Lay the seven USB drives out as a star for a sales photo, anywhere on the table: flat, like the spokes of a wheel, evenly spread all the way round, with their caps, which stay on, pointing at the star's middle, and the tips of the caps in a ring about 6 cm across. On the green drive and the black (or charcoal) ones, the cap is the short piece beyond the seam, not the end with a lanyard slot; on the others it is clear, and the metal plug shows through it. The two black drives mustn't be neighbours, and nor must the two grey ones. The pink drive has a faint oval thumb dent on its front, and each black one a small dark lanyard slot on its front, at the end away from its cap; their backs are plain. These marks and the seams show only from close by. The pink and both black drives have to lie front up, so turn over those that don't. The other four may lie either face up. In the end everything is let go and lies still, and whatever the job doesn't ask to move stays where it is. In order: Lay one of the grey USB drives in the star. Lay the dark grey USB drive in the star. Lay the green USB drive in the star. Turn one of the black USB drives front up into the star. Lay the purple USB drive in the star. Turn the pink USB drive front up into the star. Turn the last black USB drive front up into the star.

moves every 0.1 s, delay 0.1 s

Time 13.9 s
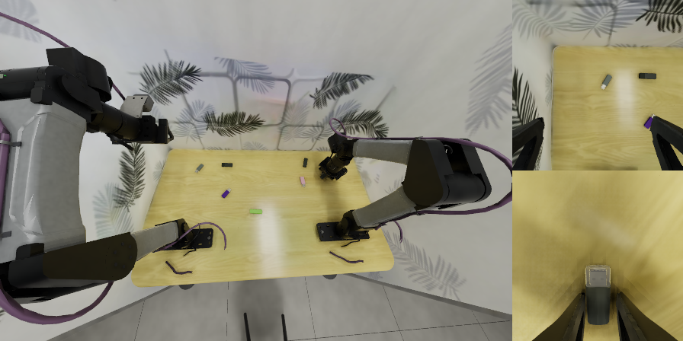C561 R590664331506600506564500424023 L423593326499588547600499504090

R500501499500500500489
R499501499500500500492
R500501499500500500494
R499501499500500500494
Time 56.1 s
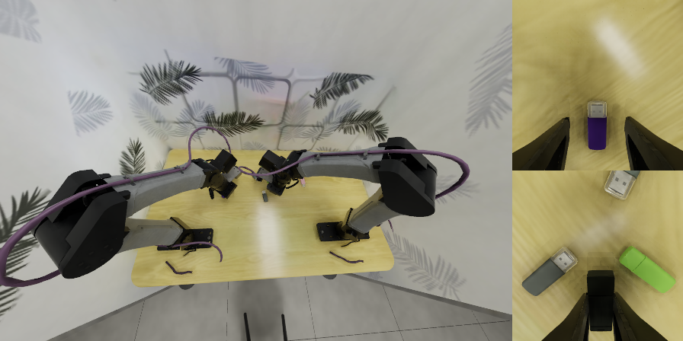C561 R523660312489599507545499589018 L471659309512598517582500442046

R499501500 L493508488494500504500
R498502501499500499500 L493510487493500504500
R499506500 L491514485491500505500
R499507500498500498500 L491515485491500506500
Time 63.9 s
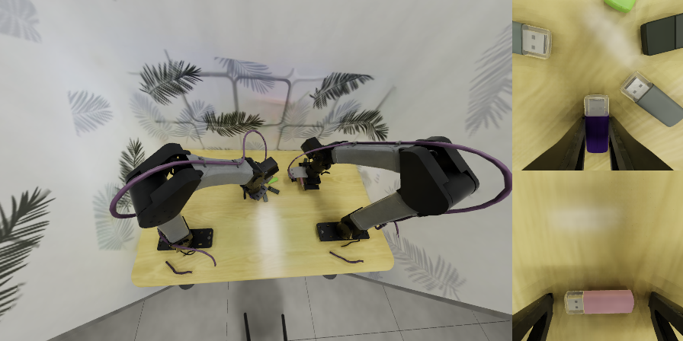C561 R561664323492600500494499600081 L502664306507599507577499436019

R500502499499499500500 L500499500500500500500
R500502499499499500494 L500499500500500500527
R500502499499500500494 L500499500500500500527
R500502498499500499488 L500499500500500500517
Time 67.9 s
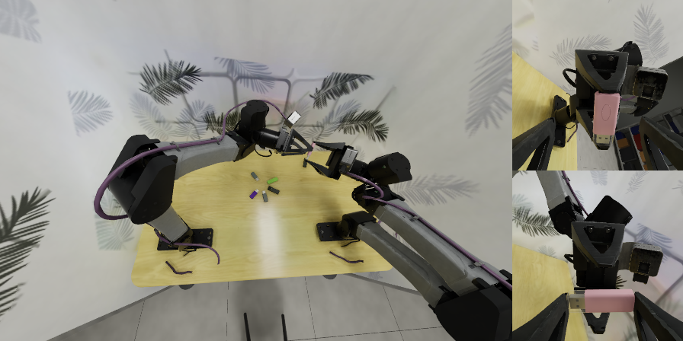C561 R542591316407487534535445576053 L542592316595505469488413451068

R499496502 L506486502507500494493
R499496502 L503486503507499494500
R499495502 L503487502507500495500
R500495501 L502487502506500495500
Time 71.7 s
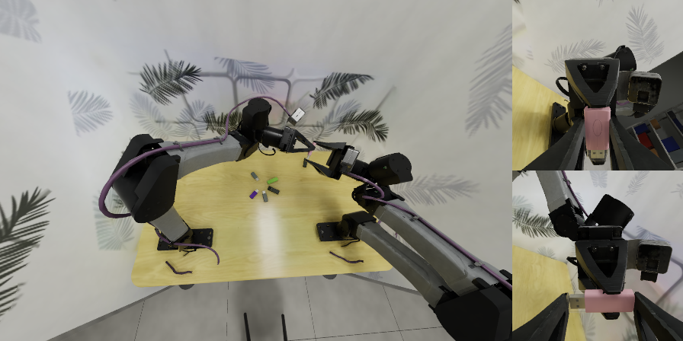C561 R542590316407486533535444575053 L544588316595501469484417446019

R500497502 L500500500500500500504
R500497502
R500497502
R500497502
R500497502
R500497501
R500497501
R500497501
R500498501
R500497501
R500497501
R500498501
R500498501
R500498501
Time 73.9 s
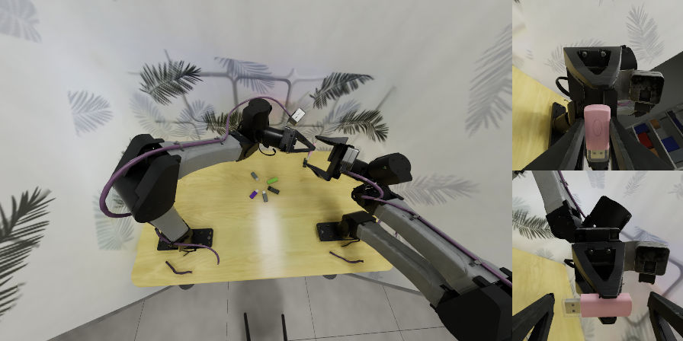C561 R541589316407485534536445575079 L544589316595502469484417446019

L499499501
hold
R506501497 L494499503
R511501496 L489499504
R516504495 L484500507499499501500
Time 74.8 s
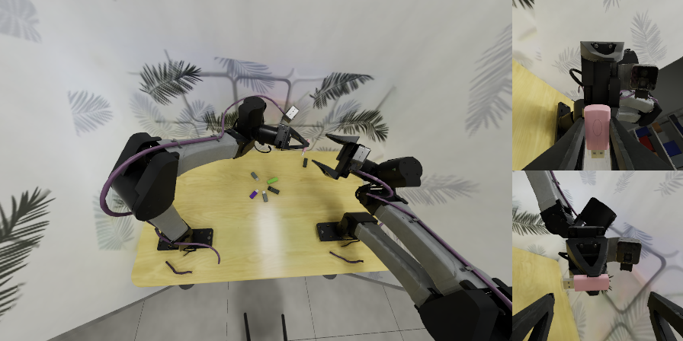C561 R548588318409485540541445573079 L541591321596503473488416448019

R508528567476515492500 L517559543485472530500
R511542577473520485500 L511579545486468541500
R514557576471522480500 L501596540486468549500
R516575564469519473500 L480602527489471558500
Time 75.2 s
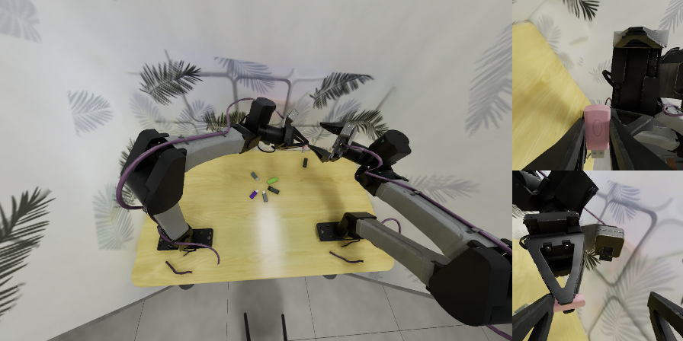C561 R551596339416503554548462579079 L546604333596527496523412459019

R518584552468516468500 L462601518492474563500
R521592534466510463500 L439595504495481568500
R523595520465505460500 L423588494497487572500
R526593500463498458500 L417576487497493567500
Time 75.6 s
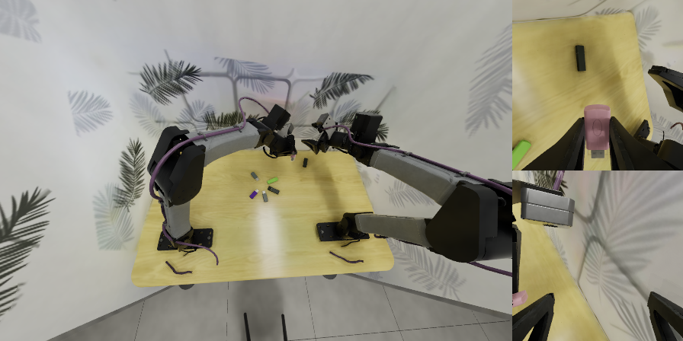C561 R556618359433544560553472580079 L540630340566574513574438475019

R528591485462492458500 L416564483498498562500
R528578472464488462500 L431552483497500547500
R527567464466485467500 L448542487498501534500
R520552464473486477500 L467533492499501520500
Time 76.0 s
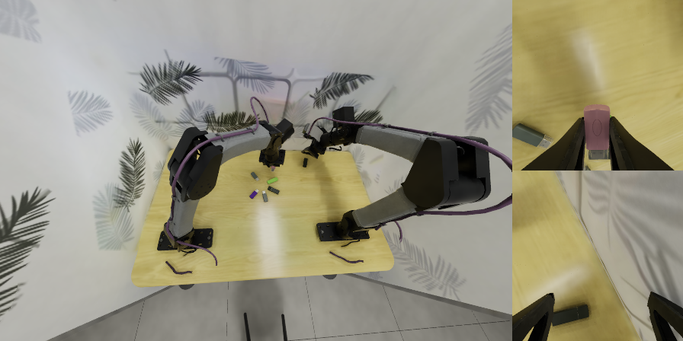C561 R564643361458583536542483589079 L523649336519597513596484478019

R513541470480488485500 L478529494499500513500
R507534476487492492500 L484525494498500508500
R502529483492494496500 L489521495498500506500
R499523487495495499500 L491516495498499505500
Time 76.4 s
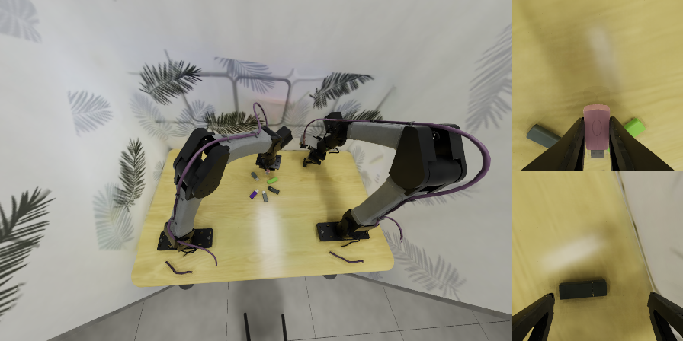C561 R568654356471594518532492594079 L518656336510599513597494476019

R498521487495496501500 L491511495499499504500
R497517487495496501500 L491509494498499504500
R496513488495497502500 L490509494498499505500
R497511488495497502500 L491507494498499504500
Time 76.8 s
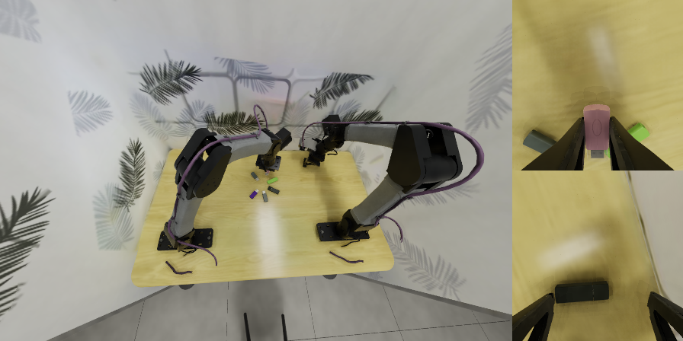C561 R569658355472594518531491595079 L518658336509599513597494476019

R496511486495497502500 L491507494498499504500
R496511486495497502500 L491507494498499504500
R497511485494497502500 L491507494498499505500
R497510486494497502500 L491507493498499505500
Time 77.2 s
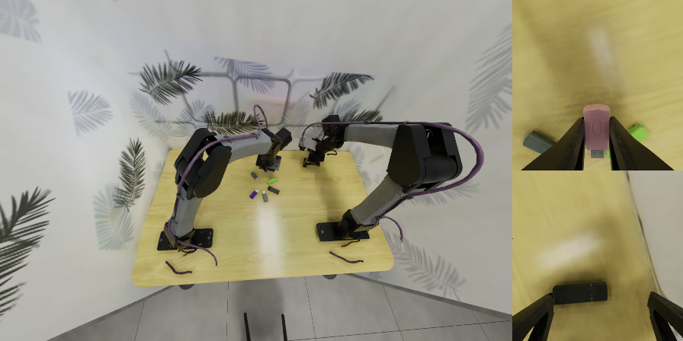C561 R569658356472594518531491594079 L518658336510599514597494476019

R496509486494497502500 L491507493498499504500
R496510486494497502500 L491507493497499504500
R496509486494497502500 L491506494497499504500
R496509486494497502500 L493505495498499503500
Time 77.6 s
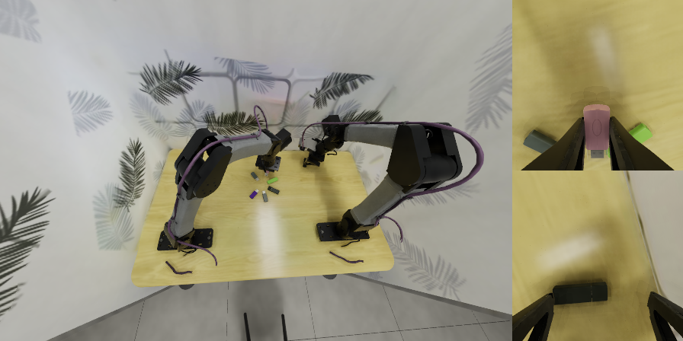C561 R569658356472594518531491594079 L518658336509599514597495476019

R496509486494497502500 L493505495498499503500
R496509486494497502500 L493505495498499503500
R497509486494497502500 L493505495498499503500
R497509487495497502500 L493505495498499503500
R496507488496497502500 L493504496498499503500
R496504491497498502500 L495503496498499503500
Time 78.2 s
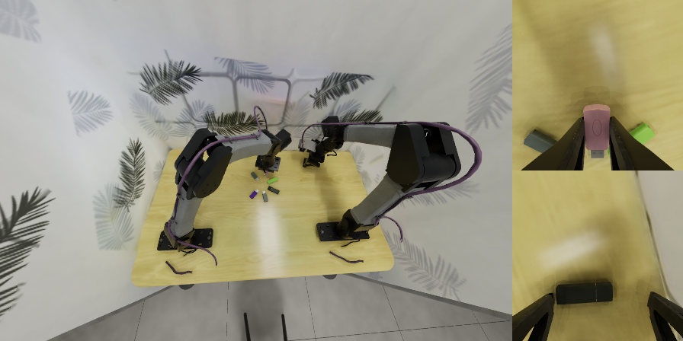C561 R569659354473595516530492595079 L517659335508599513597496476019

R496503492497498502500 L496502497
R496503493497498502500 L497502498
R496503493497498502500 L498501498
R497503493497499502500 L498500499
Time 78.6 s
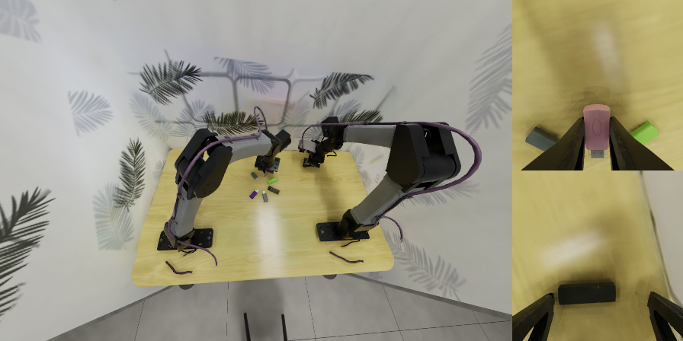C561 R569660354473595516530493595079 L516659335506599512597497476019

R497503493497499502500
R497503493497499502500
R497503493497499502500
R497503493497499502500
R497507492496498502500
R498512491495497501500
R499514491495497501500 L500504500
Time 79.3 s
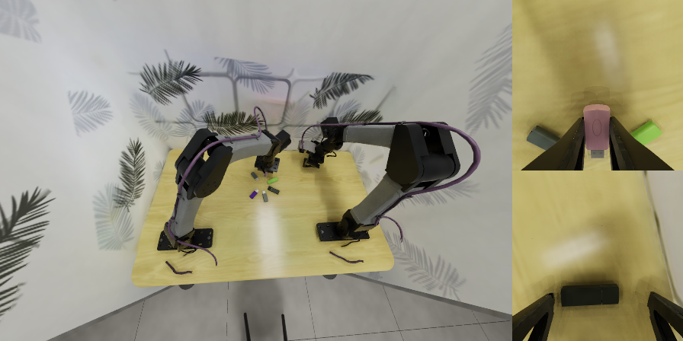C561 R568661353472595514529495596079 L516660334506599512597497476019

R500513492495498500500 L500508500499499501500
R500511494496498500500 L499510499498499502500
R500510495496499500500 L498512498498500502500
R500508496497499500500 L499509499499500501500
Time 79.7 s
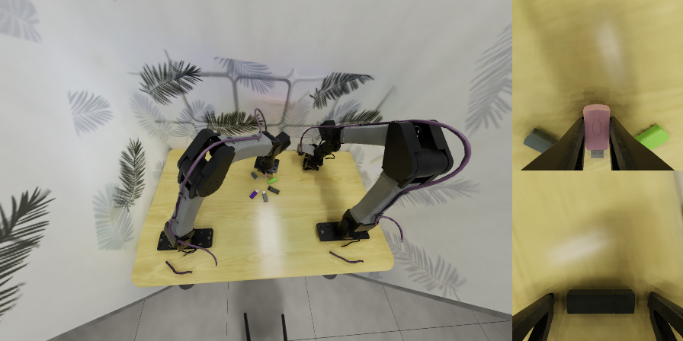C561 R568664351471595509527499596079 L515662334503599510597499477019

R500508496 L500506499499500501500
R500504498498500500500 L500502500500500500500
R500501499500500500500 L501499501
R500501499500500500494 L502497501501500499526
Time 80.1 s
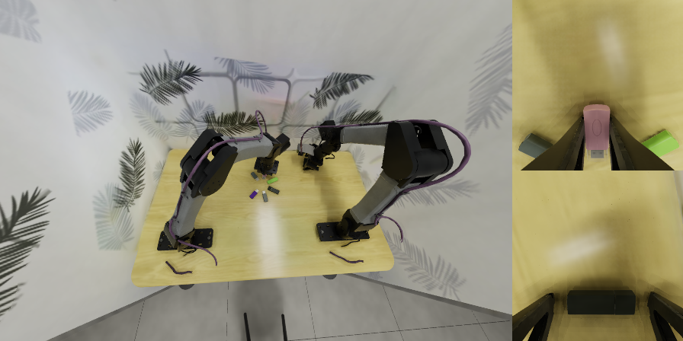C561 R568664351471595509527499596079 L515664334502600509597500477019

R500501499499500500494 L502497501501500499526
R501501499500500500488 L502497501501500499517
R501501500500500500488 L502497501
R501501501500500500488 L502497501
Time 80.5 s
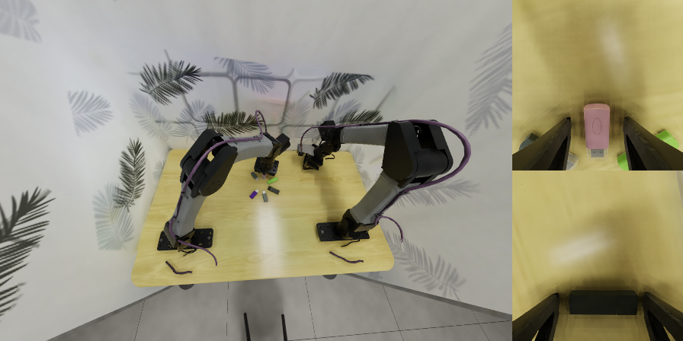C561 R568664351471595508527500596067 L515664334502600509597500477044

R501501501500500500488 L501497501
R501501501500500499488 L501497501
R501501502501500499488 L501497501
R501501502501500499491 L501498501
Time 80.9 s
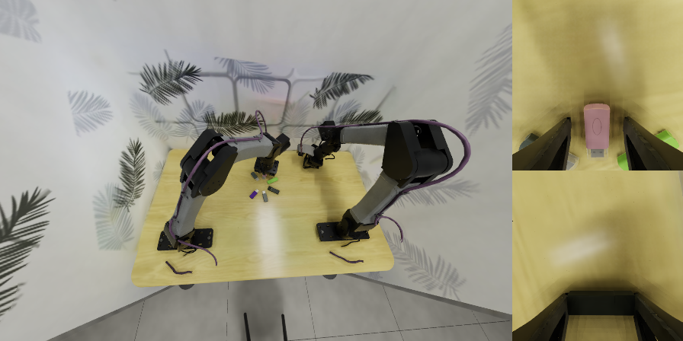C561 R568664350471595508527500596053 L515664334502600509597500477044

R501501502501500499494 L501497501
R501501501500500499494 L501497501
R501492502500500499504 L501488501
R501483502 L501479501
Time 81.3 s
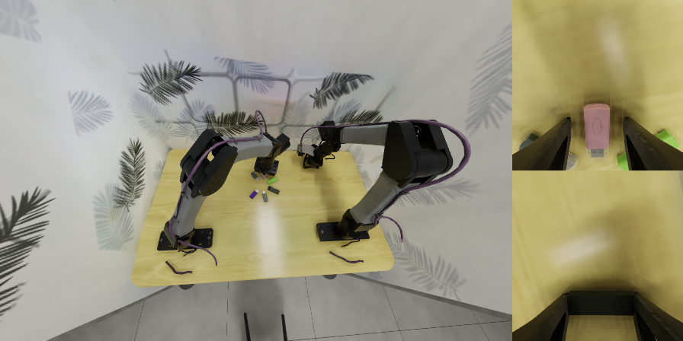C561 R568664350471595508527500596052 L515664334502600509597500477044

R501467502 L502460501
R501451504 L502445501501501498500
R501447504503500500500 L508442504503507493536
R501450503504500500500 L513445505505512489536
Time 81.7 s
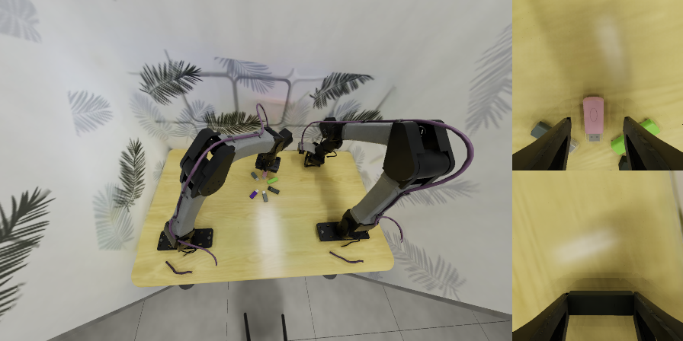C561 R568658351471595506527502596052 L516656335503600510597499476052

R501464498501501500500 L524459509509522483520
R501474496 L535471514513530479500
R498479495496510503500 L543479518519537475500
R494479494493517507500 L547482522523541472500
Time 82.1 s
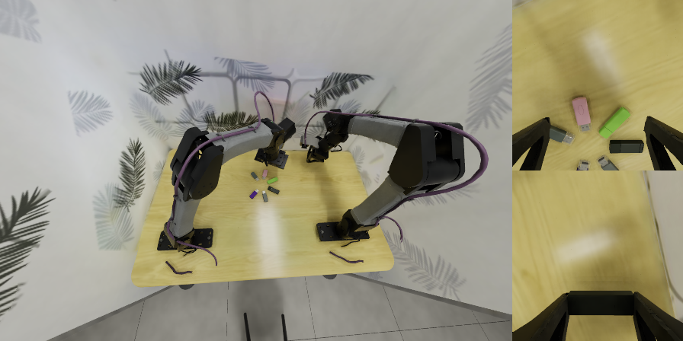C561 R568650350471595506527503596052 L522647337517597515590491458079

R488475490486530512500 L548479524529543471500
R483471488480540516500 L550472527534543469500
R480466486474549518500 L548464526540543470500
R478464484470553519500 L547458524544543469500
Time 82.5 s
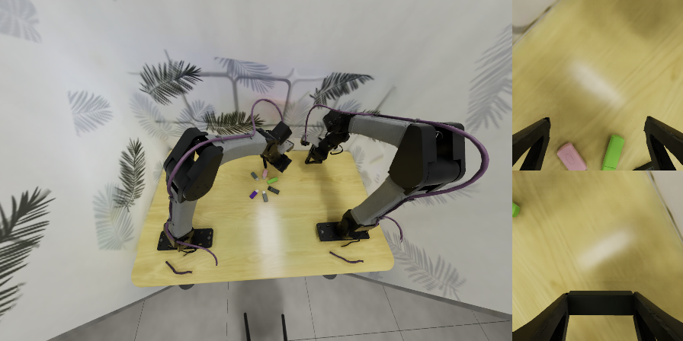C561 R565648345464593498550521584052 L532650340543588521566485426079

R478463483466554518500 L542451520549542470500
R479462483462555518500 L538446516552541471500
R480462483459554516500 L531440511556539472500
R480461483456554515500 L527434506560537472500
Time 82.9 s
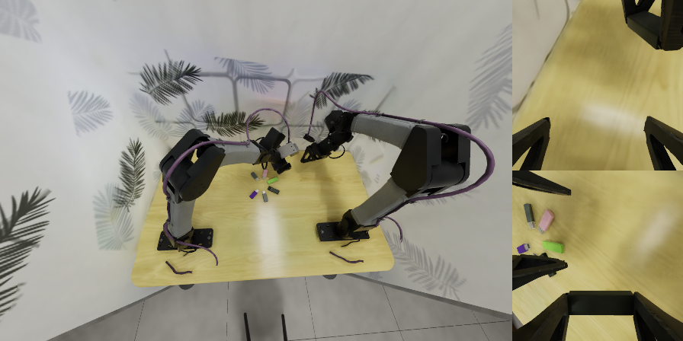C561 R559643339448585490577552538052 L540649343568568526531505405079

R480458484454552514500 L520427500563535473500
R481456485452551514500 L515421494566533474500
R483454485449548513500 L508415487569531475500
R484452485447547512500 L501412481571529475500
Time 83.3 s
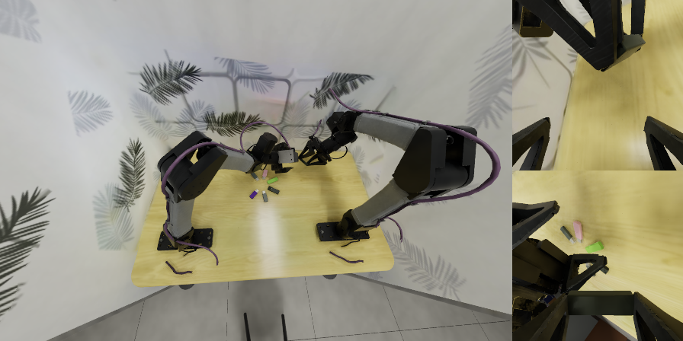C561 R553635333433572484573562472052 L544642342587541527506547412079

R485449486445544511500 L494413474573525476500
R486445487444542511500 L488415468574523477500
R488446489446538510500 L486423466569518479500
R490448491449534509500 L485429467563515480500
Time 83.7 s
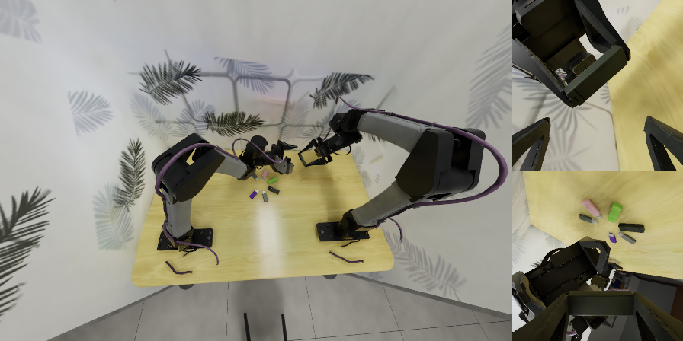C561 R548625329420557481545536419052 L543628336597512520499587451079

R493456493460526507500 L492441474549511483500
R495463495469519506500 L499452481536508487500
R498472497481512505500 L507462488524505490494
R499478499490508504500 L514469491517503493494
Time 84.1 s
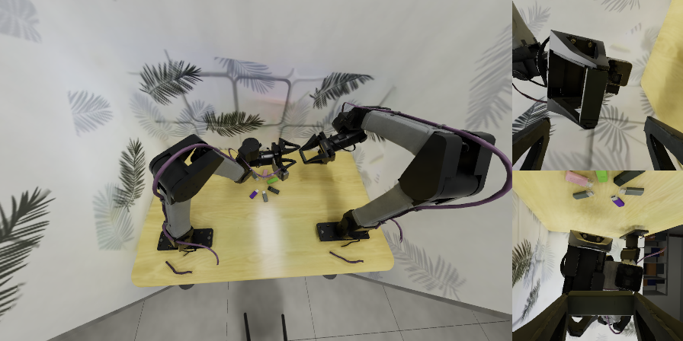C561 R545616327413545481523503403052 L542617331599494512507599488078

R500482500495505503500 L515474494512503494488
R501484500498504502500 L513481494509502495488
R501485500500503502500 L506489498506501497488
R501485500 L502495500504500498493
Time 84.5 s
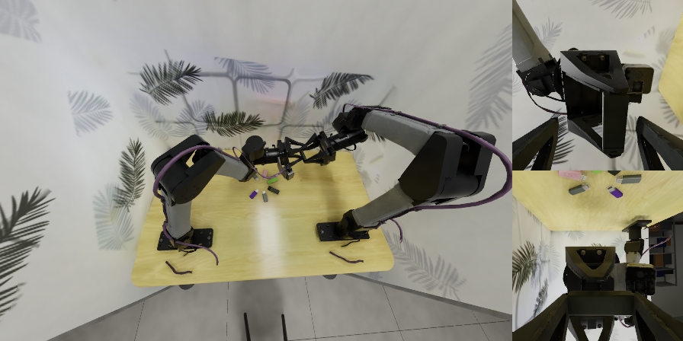C561 R545615327412543481519496402052 L547611329599489508511599497063

R501485500 L500497500503500499500
R502485500 L500497500503500499500
R502486500 L500497500503500499500
R502485500 L500496499503500498500
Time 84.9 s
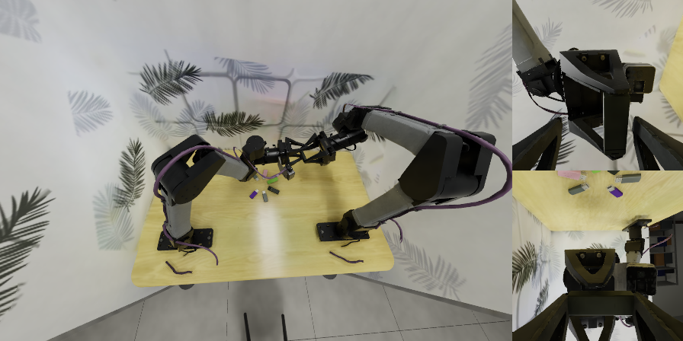C561 R545615327412543481519495402052 L547611329599489508511599498059

R501486500 L500496499503500498500
R501486499 L500496499503501498500
R501486500 L500496499503501498500
R501486499 L500496499503501498500
R501486499 L500495499503501498500
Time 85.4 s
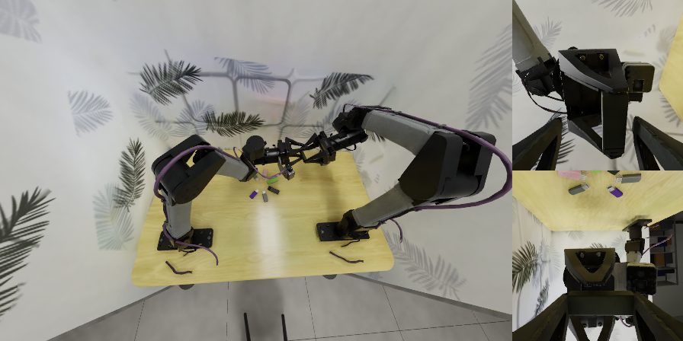C561 R545614327412543481518495402052 L547611329599489509511599498059

R501486500 L500495499503501498500
R501486499 L500495499503501498500
R501486500 L500495499503501498500
R501486499 L500495499503501498500
R501486500 L500495499503501498500
R501486500 L500495498503501498500
R501486499 L500495498503501498500
R501486499 L500496498503501499500
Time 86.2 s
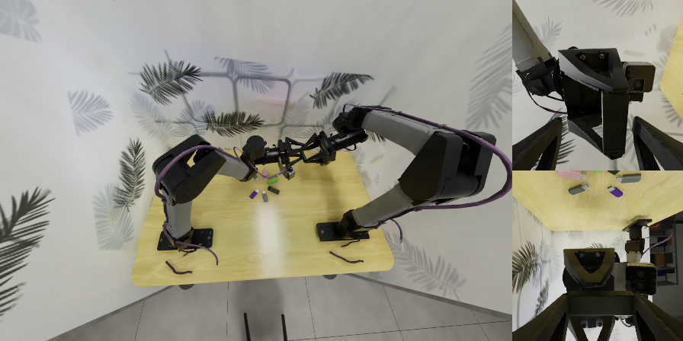C561 R545614327412543481518495402052 L547611330599489509512599498059

R501486499 L500497498
R501486500 L500497498
R501486500 L499497498
R501487500 L499497498
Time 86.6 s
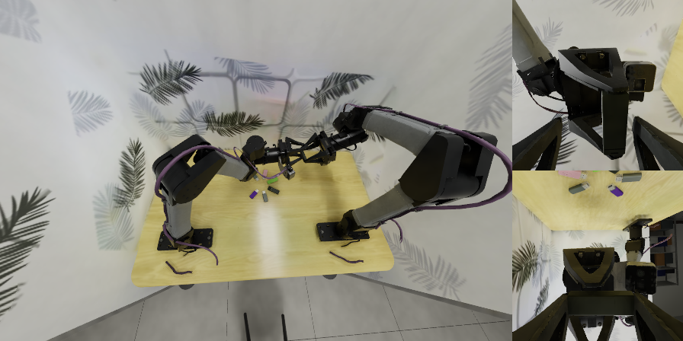C561 R545614327411543482518496402052 L547611330599488509512599499059

R501489500 L499497498
R501490500 L500497498
R501490500 L500497498
R502490500 L499497499501501499494
R502490500 L499497499501500499494
R501490500 L500497499501500499488
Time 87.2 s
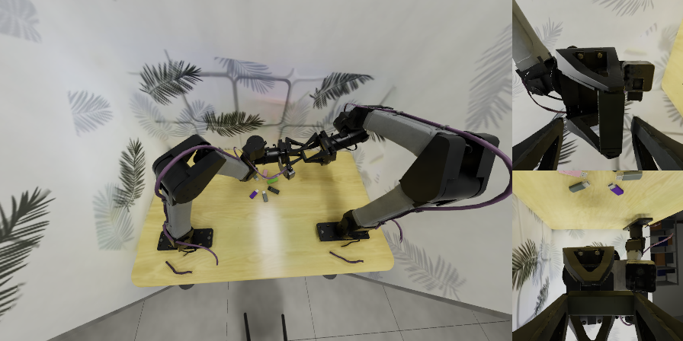C561 R545613327411542482518496402052 L547611330599488509512599500055

R501490500 L500497498501501499488
R501490500 L499498498501501499488
R501490500 L499497498501501499488
R501490500 L500498499501501499488
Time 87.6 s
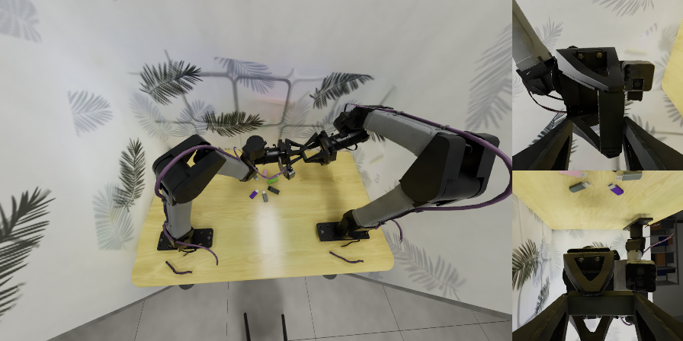C561 R545613327411542482518496402052 L547611330599488509512599500041

R501491500 L499497499501500499488
R501494500 L499497499501500499488
R501496500 L500497498501501499488
R501498500 L499497498501501499488
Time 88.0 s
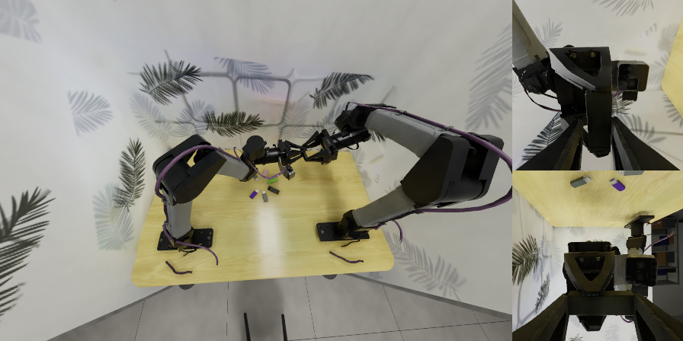C561 R545611327410541483517497402052 L547611330599488509512599500021

L499497498501501499491
L499497499501500499493
L499496499501500499494
L499496499501501499494
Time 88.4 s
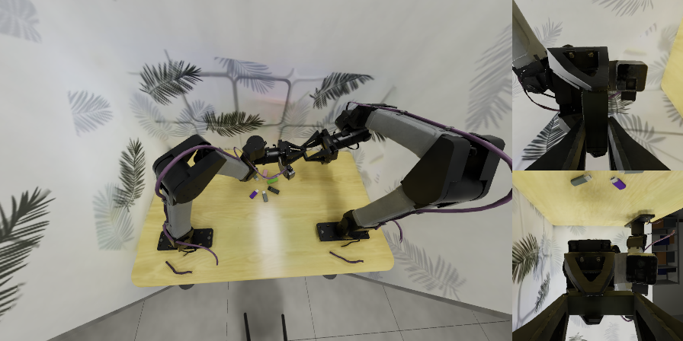C561 R545611327410541483517498401052 L547611330599488509512599500017

L499497498501501499504
L500497498
L500497498
L499497499
L499497499
L499497498
L500497498
L500497498
L499497499
L499497499
L499497499
L499497498
L499497498
L499498498
L499497498
L499497498
L499497498
L499498498
L500498498
L500498498
L499498498
L499497498
L499498498
L499498498
L499498498
R501500500500500499528 L499498498
R500500500500500499528 L500498498
R499499500501499500517 L499498498
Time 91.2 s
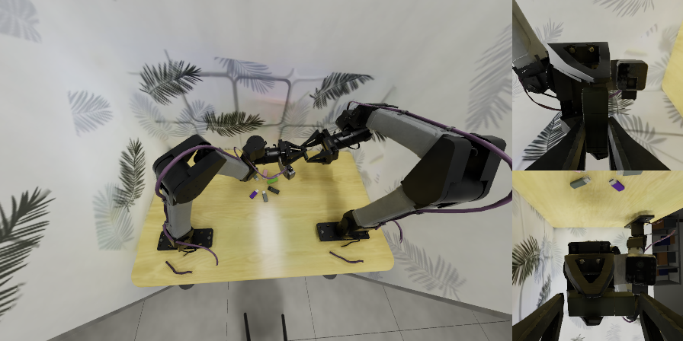C561 R546611327411543484516496401071 L547610329599488508512599500017

R496497500502498502500
R495496500502498503500
R495497500502498503500
R500495501503498503500 L494501500
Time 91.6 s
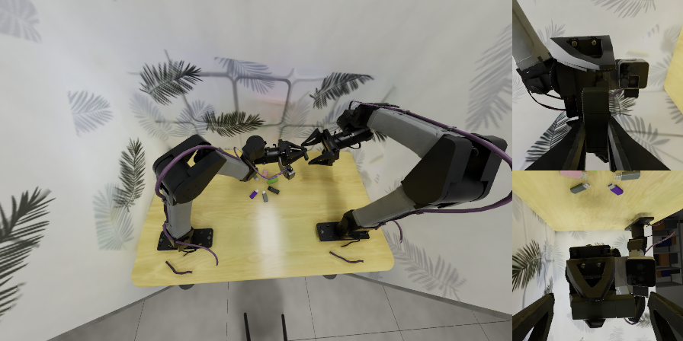C561 R546612327412544484515494401079 L547610329599487508513599501017

R504493502503498503500 L489502500
R511492502503497502500 L482504499498499501500
R514493500503496501500 L476503501498499501500
R512508490506490493500 L481505509490496504500
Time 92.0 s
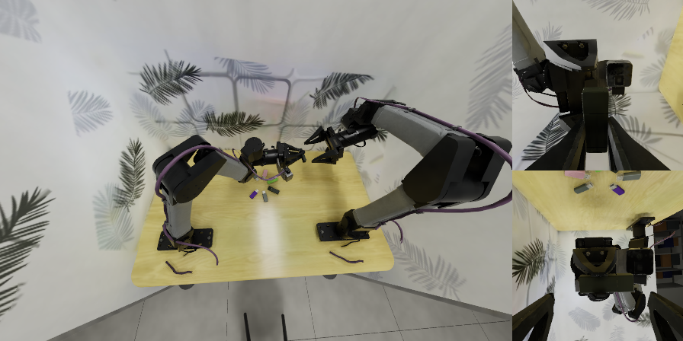C561 R550609328412545486514495401079 L545613328599489507511599499017

R509522481509485485500 L488504515483493507500
R512541477517480470500 L494514522469488514500
R518553475524477459500 L495528528458483522500
R528555489533479451500 L488541529450477528500
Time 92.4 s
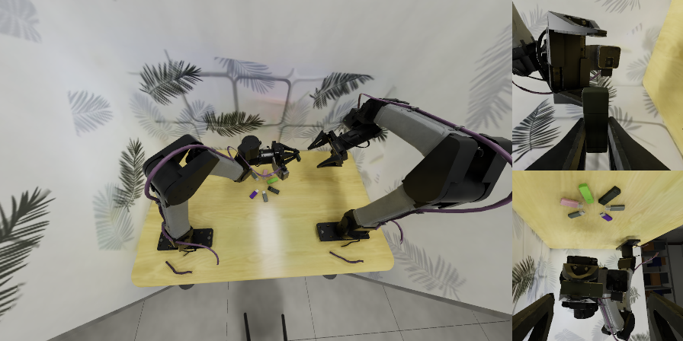C561 R555616323424562480524498403079 L542616331599499514503599484017

R538553507539483447500 L481551525446473532500
R541541526540491450500 L466556512445471536500
R541529537540496455500 L455558500445469539500
R532515538534499466500 L440554485448469542500
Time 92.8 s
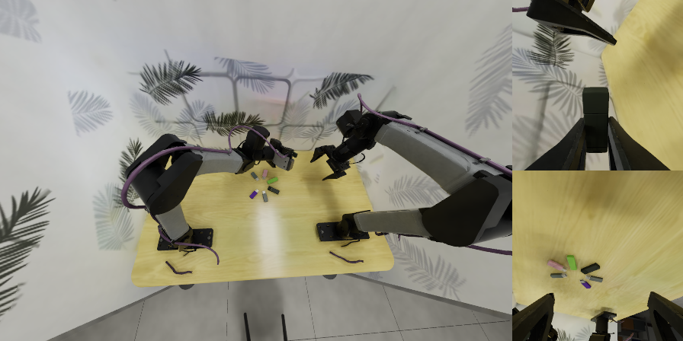C561 R565630319467594496543512411079 L538627339589536528486579441017

R523507534528500476500 L429549473451468544500
R512503526518499486500 L417545460455469547500
R504502519512498492500 L408542451458469549500
R499502513507497496500 L410535447465473546500
